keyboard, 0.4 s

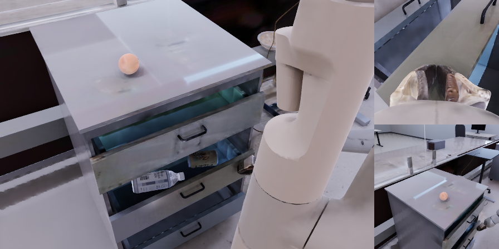R 199 942 769, -80 59 12, -60 -80 -9, 0. Camera 511, 0 68 74, 100 0 0

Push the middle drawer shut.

> d6 r4 s11 z15
